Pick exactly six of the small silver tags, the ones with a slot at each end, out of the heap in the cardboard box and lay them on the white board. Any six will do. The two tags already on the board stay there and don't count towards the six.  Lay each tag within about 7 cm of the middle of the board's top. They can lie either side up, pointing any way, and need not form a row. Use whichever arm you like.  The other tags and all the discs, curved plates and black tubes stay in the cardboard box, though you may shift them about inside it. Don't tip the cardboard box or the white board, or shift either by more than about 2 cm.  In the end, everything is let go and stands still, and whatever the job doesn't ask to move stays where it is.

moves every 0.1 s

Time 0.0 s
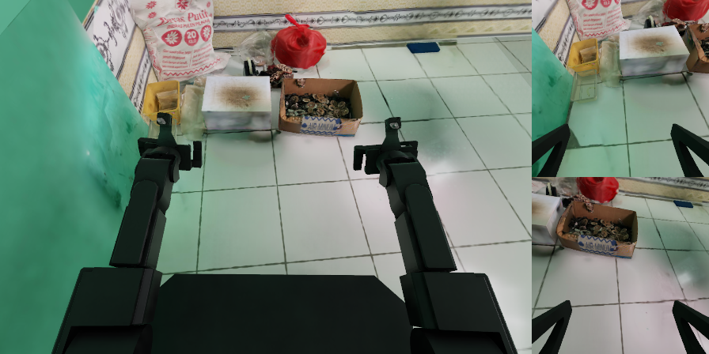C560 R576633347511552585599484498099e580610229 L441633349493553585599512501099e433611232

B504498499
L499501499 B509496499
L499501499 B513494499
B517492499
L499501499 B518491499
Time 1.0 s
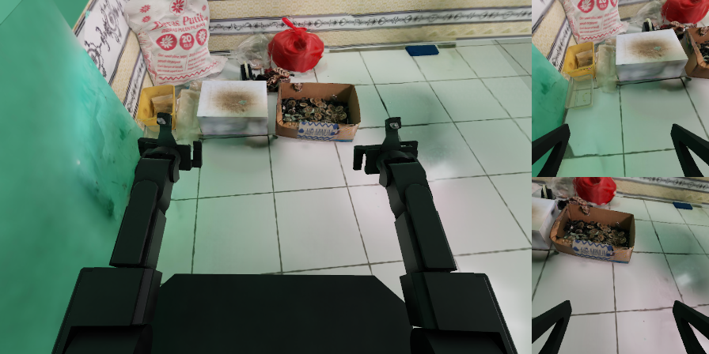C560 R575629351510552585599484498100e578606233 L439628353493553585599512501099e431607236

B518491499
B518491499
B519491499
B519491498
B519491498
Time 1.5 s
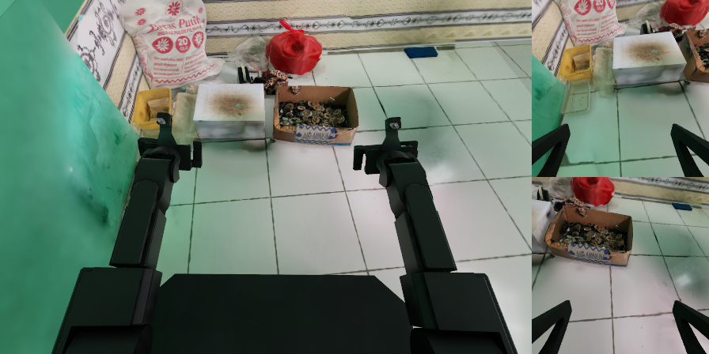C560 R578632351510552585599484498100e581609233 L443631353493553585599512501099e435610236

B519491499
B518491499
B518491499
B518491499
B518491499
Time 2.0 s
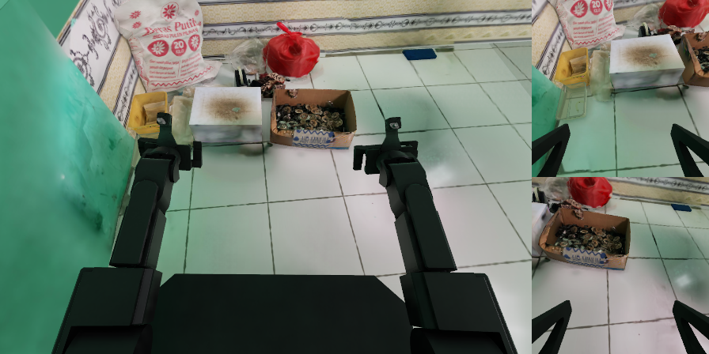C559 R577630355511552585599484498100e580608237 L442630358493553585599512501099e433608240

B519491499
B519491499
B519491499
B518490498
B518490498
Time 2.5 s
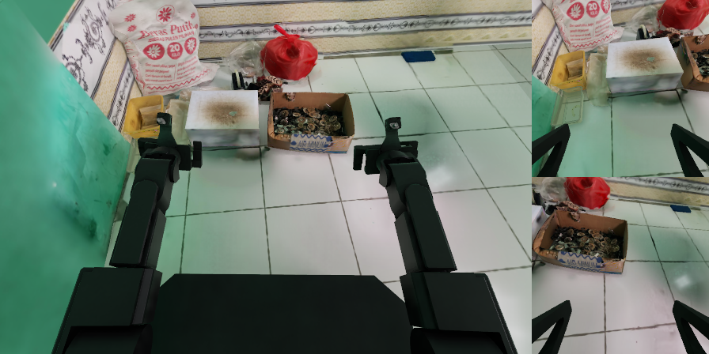C559 R574629356509552585599484500100e579607238 L438629357491553585599512503099e432607239

B518491499
B518491499
B519491499
B519491499
B519491499
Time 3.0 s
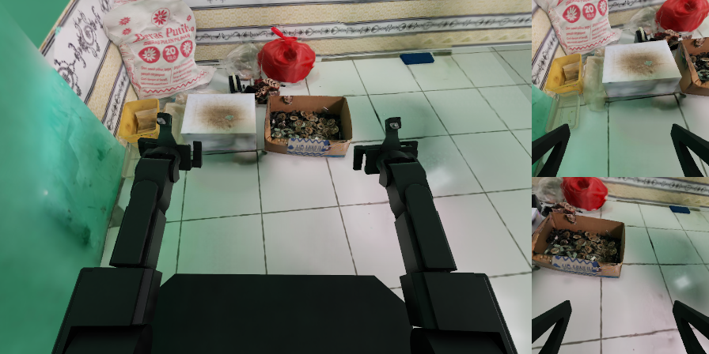C560 R577631351510552585599484499100e581608233 L442630353492553585599512502099e434609235

B519491499
B518491499
B518491499
B518491498
B518491498
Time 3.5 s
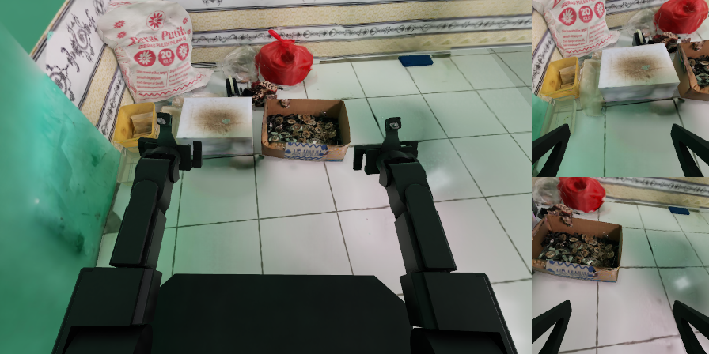C559 R577630350510552585599484498100e580608232 L442630353493553585599512501099e433608235

B519491499
B519491499
B519491499
B519491499
B518491499
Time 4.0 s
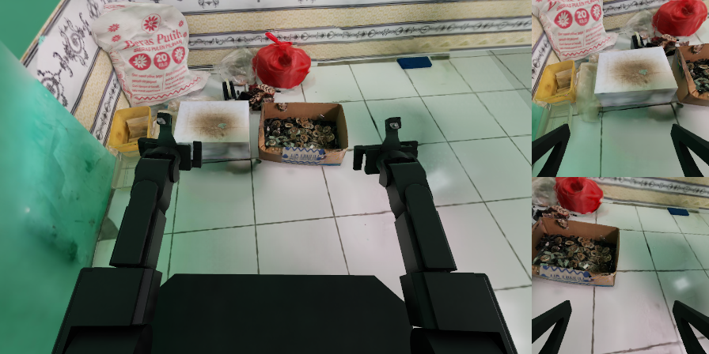C560 R575630347509552585599484499099e580607229 L440629348492553585599512502099e433608231

B518491499
B518491499
B518491499
B519490498
B519490498
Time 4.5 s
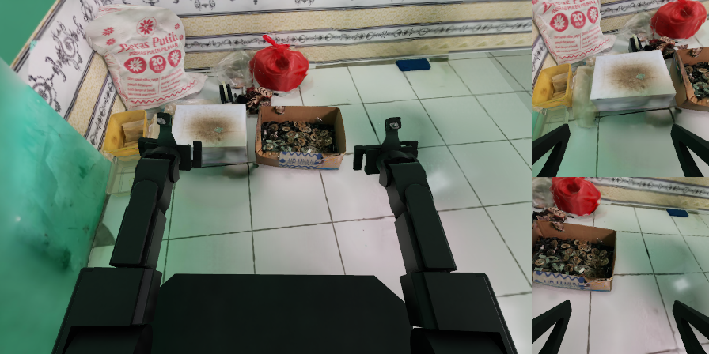C560 R575630350510552585599484498099e578607232 L440629352493553585599512501099e432607234

B519490499
B519491499
B518491499
B518491499
B518491499
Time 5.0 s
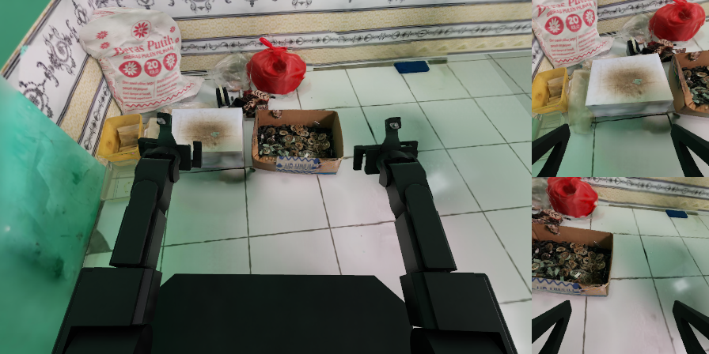C559 R577629352509552585599484499099e582606234 L442628353492553585599512502099e435606236

B518491499
B519491499
B519491499
B519491499
B519491498
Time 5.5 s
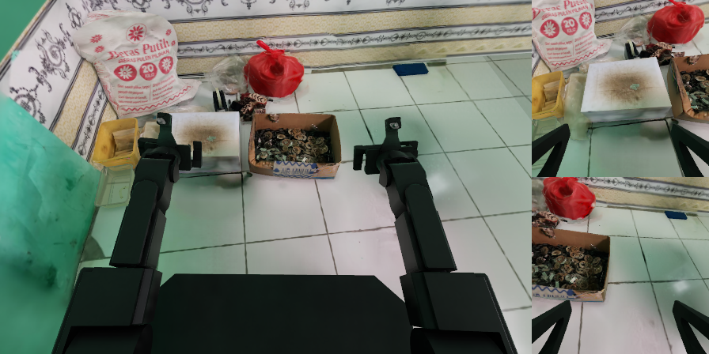C560 R577629352510552585599484499099e582607234 L442629353492553585599512502099e435607235

B518491498
B518491499
B518491499
B518491499
B519491499
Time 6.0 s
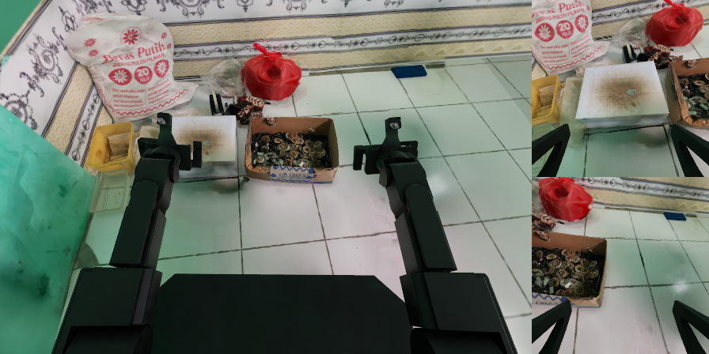C559 R581626353510552585599484499099e586603235 L446625354492553585599512502099e439603237

B519491499
B519491499
B519491499
B518491499
B518491498
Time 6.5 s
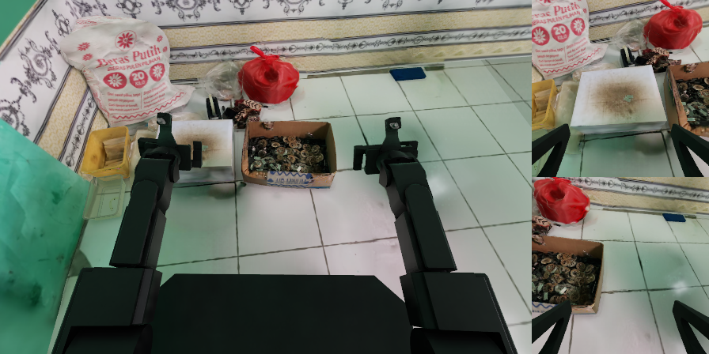C560 R581629350511552585599484497099e583606232 L445628354493553585599512501099e436606236

B518491498
B518491499
B519491499
B519491499
B519491499
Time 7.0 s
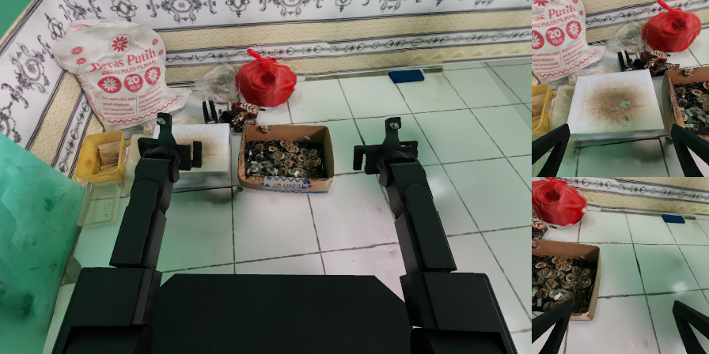C560 R575630351510552585599484498099e579608233 L440630353492553585599512502099e432608235

B519490499
B518490499
B518490499
B518491498
B518491498
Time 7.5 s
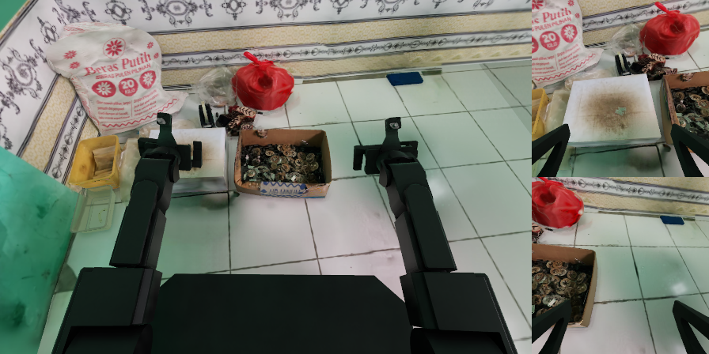C560 R576626348509552585599484499099e581603230 L441625349492553585599512502099e434604231

B519491499
B519491499
B519491499
B519491499
B519491499
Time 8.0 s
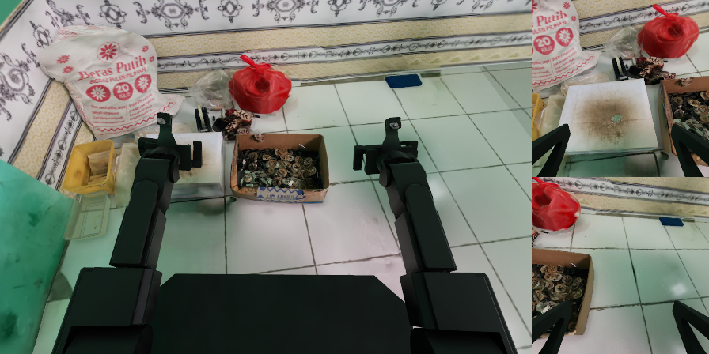C560 R577632348509552585599484499099e582609230 L442631349491553585599512503099e435610231

B518491499
B518491499
B518491498
B518491499
B519491499
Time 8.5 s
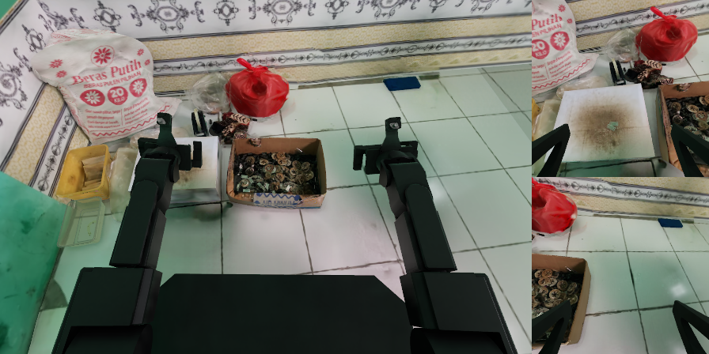C559 R578625353510552585599484499099e582602235 L442624355492553585599512502099e435602237

B519491499
B519491499
B519491499
B518491498
B518491499
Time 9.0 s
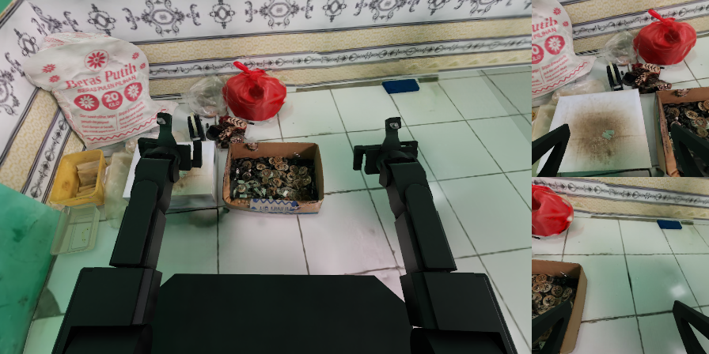C560 R577630346510552585599484498099e580607228 L442629348493553585599512501099e434607231

B518491499
B518491499
B519491499
B519491499
B519491498
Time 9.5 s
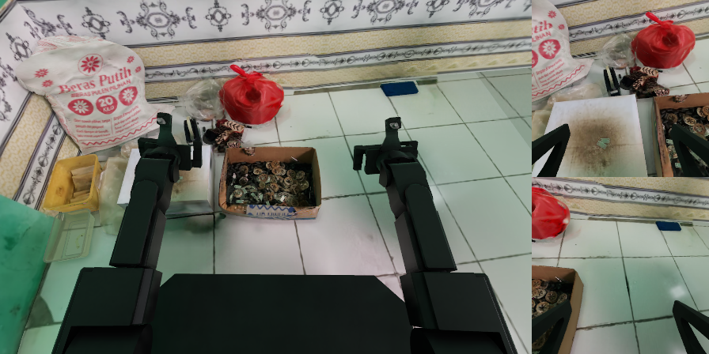C560 R576628352509552585599484499099e581605234 L441628353492553585599512502099e434606235

B519491499
B518491499
B518491499
B518491499
B518491498
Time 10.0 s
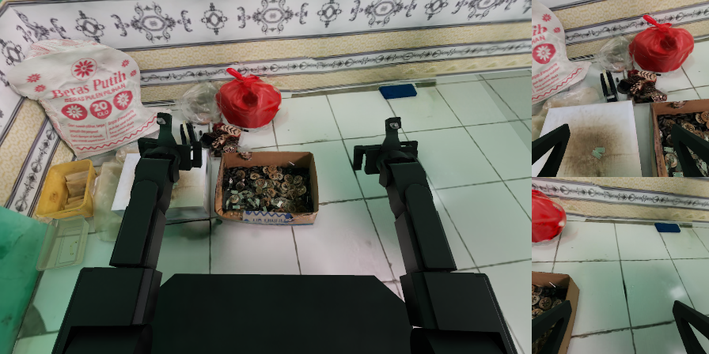C560 R578631349510552585599484498099e581608231 L443630352493553585599512501099e434608234

B519491499
B519491499
B519491499
B519491499
B518491498
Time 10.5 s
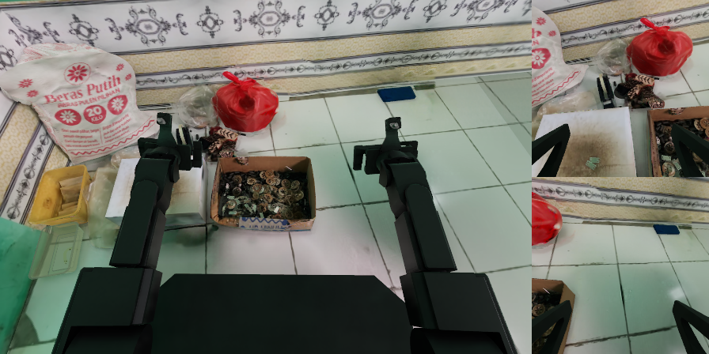C560 R575629351509552585599484499099e580607233 L440629352492553585599512502099e433607234

B518491498
B518490499
B518491499
B519491499
B519491499
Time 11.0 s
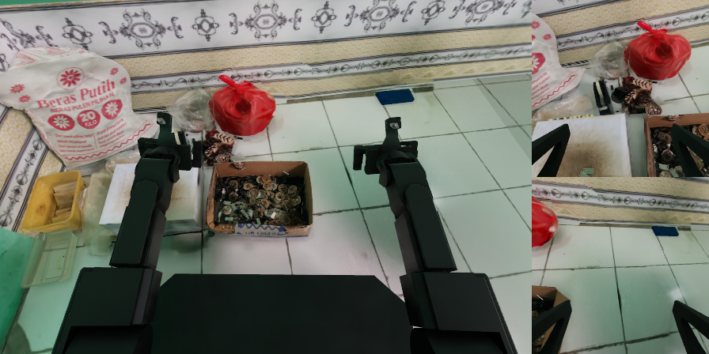C560 R577630354509552585599484500099e583607236 L442629354491553585599512503099e436607236

B519491499
B519491499
B518491499
B518491499
B518491498
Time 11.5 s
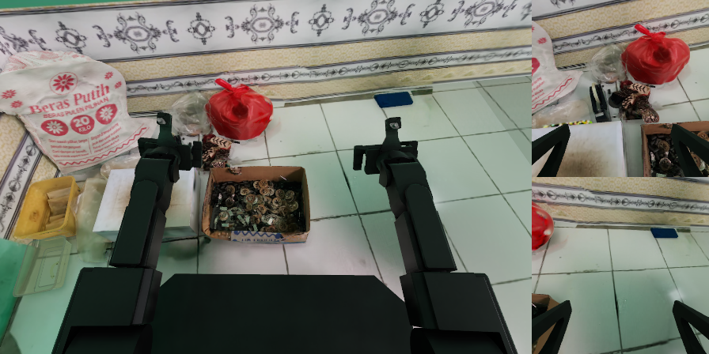C559 R574628351510552585599484499099e578605233 L438627352492553585599512502099e431606235

B518491499
B519491499
B519491499
B519491499
B519491498
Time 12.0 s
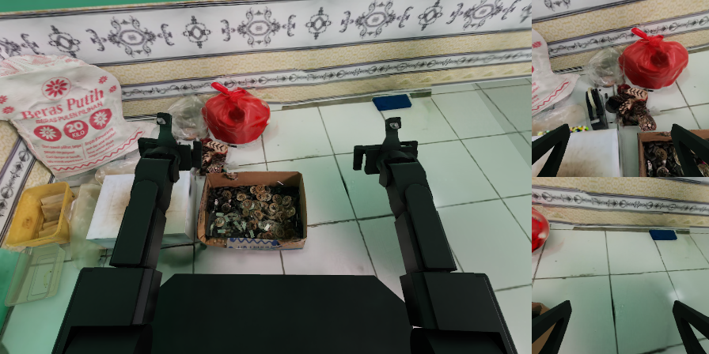C560 R573635350511552585599484497099e576613232 L438635353493553585599512501099e429613236

B519491498
B518491499
B518491499
B518491499
B518491499
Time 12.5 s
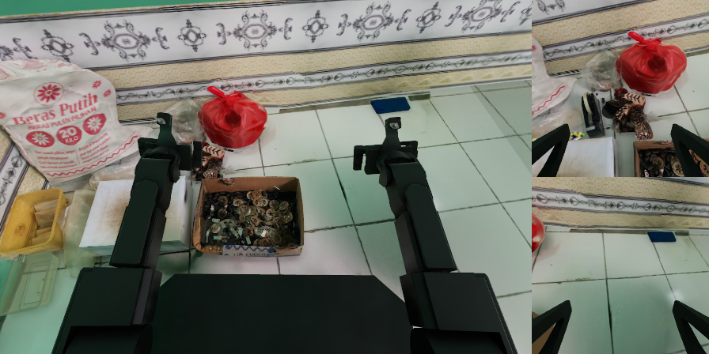C560 R577630350509552585599484499099e582608232 L442630350492553585599512502099e435608233

B519491499
B519491499
B519490499
B519490499
B518490498
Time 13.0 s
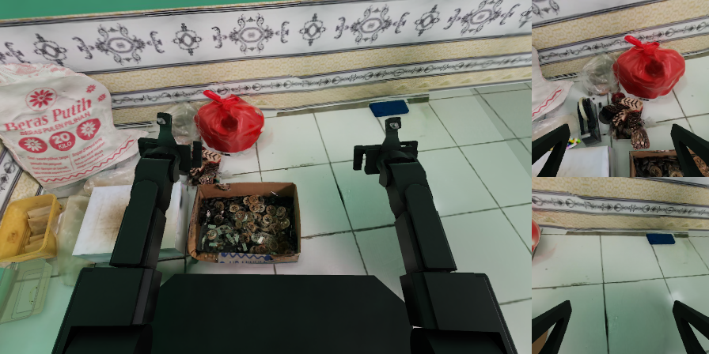C559 R579628349510552585599484498099e582605231 L444627352493553585599512501099e435606234

B518491499
B518491499
B518491499
B519491499
B519491498
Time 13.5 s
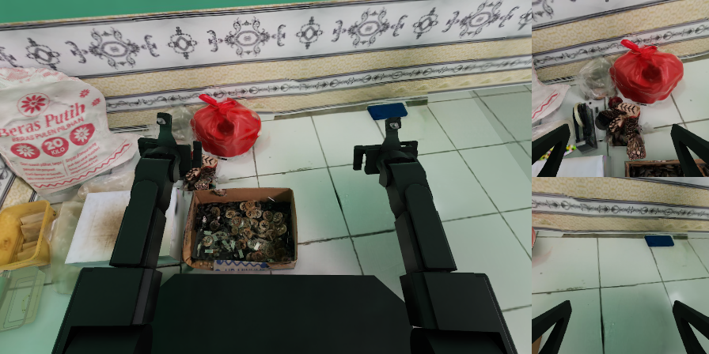C560 R573631355510552585599484498099e577608237 L438630357492553585599512502099e430608239

B514493499
B510495499
B505497500
hold
hold
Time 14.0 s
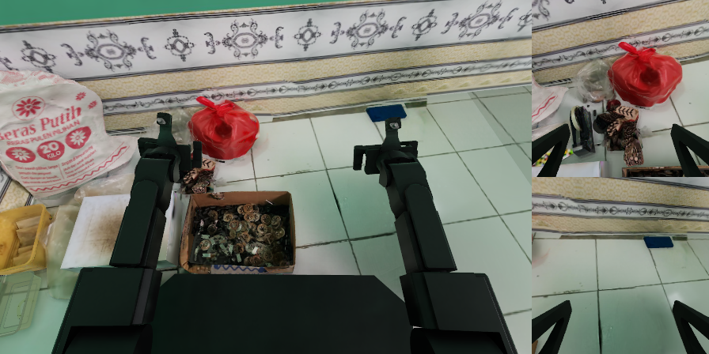C560 R574634350510552585599484499099e578611232 L439633351492553585599512502099e432612233

hold
L506508489496499499460
L512517479493499499460
L519521472491499498460
L521523470489499498471
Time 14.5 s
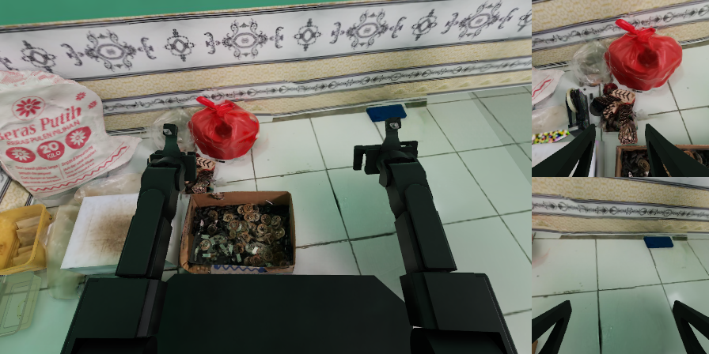C560 R574634350510552585599484499099e578611232 L442641343491563577599510503043e435613230

L521518473489499498487
L520517475488499498500
L519519475488499497500
L519521475487499497500
L518522474486498497500
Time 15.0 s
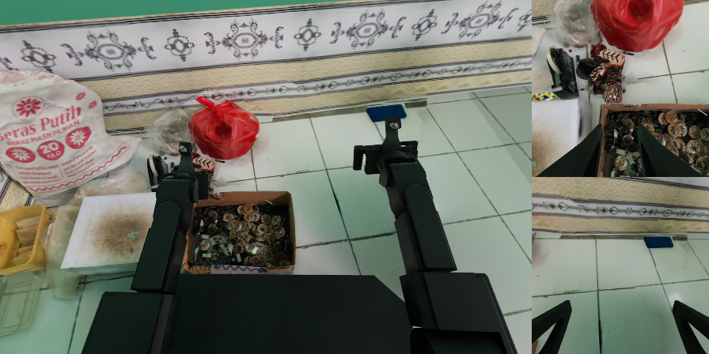C560 R574634350510552585599484499099e578611232 L450652331492580560600507505035e440614225

L518523475486498497500
L517527475485499497500
L516531473484499498500
L515535473483499498500
L517535474484500497500e501500503
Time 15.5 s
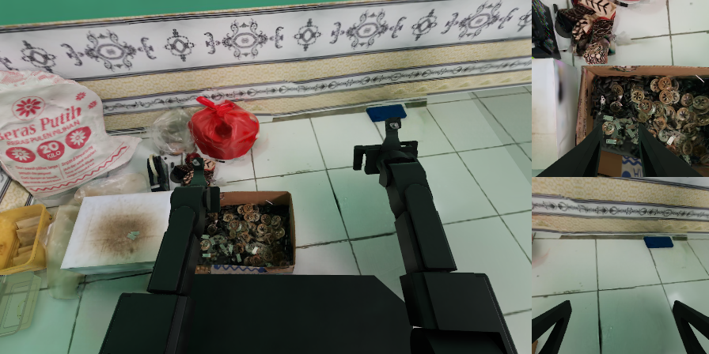C560 R574634350510552585599484499099e578611232 L457663320494592538600503507035e445615225

L515536477485500497500e499499506
L513536480485501497500
L505523488490499498500
L504519494493499498500
L507519495493499498500
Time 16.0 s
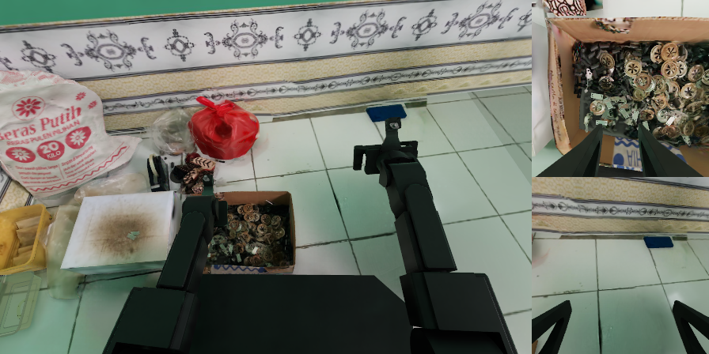C560 R574634350510552585599484499099e578611232 L460676312497598520600502507035e445615227

L507523493492499498500
L505515495495499498500e496499510
L503512498496499498500e493498510
L500511500497502500500
L499512501497500500500
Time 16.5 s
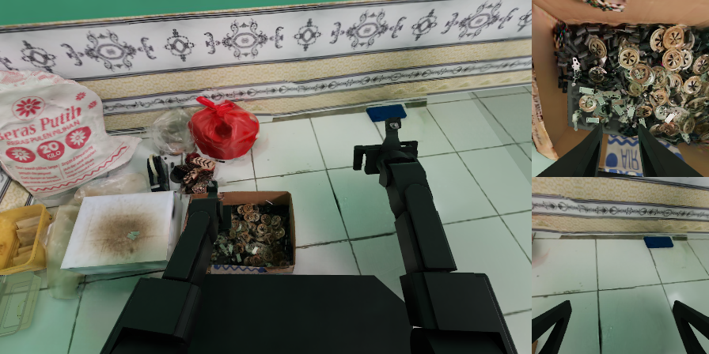C560 R574634350510552585599484499099e578611232 L462683310499599513600500508035e445614230

L500511499497500500500
L501510499497500500500
L501508500497500499500
L502508501
L501508500498500499500
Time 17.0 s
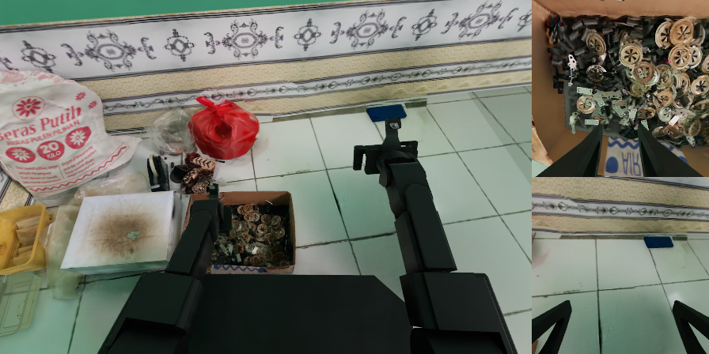C560 R574634350510552585599484499099e578611232 L462687309499600509600500508035e445614233

L501506499e494498507
L501503500e494498506
L497500503
L497500503
L498500502
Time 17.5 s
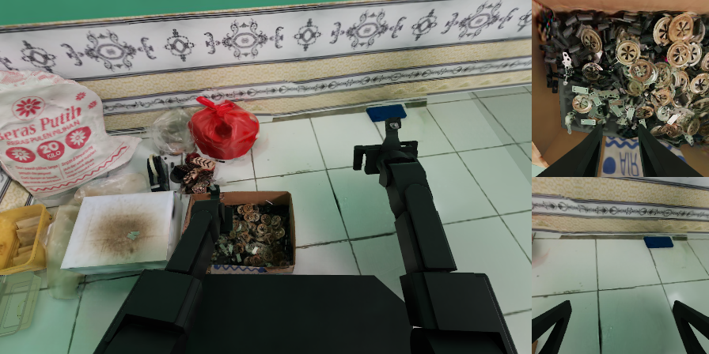C560 R574634350510552585599484499099e578611232 L463688309501600508600499508035e444614234

L498501501
hold
hold
hold
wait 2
L499509491498499500500
